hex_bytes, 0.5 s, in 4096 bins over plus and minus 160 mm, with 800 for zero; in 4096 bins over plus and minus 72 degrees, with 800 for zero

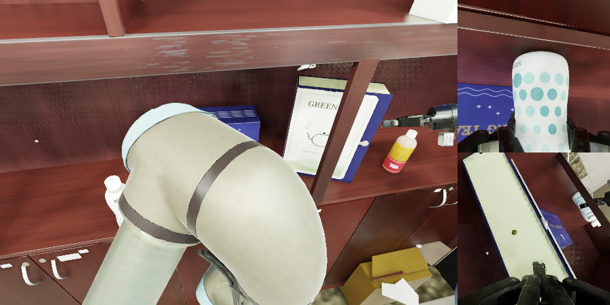R 526 427 664, -91 33 26, -39 -44 -81, 0. L -70 605 511, -39 35 85, -91 -1 -42, 55. Camera 688, 0 64 77, 100 -1 0

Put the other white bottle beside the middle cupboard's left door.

8008008007FE803802FFD80C80D8087FC7FD7F98E9
